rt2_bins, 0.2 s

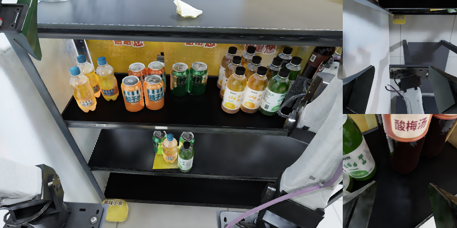R 356 -436 372, 80 -56 -20, -57 -82 0, 79. L 190 278 608, 46 0 -89, 1 -100 0, 87. Camera -139 -32 790, 71 4 -71, 6 -100 0

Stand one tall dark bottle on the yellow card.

0 133 124 128 128 128 128 23 128 128 128 128 128 128 0
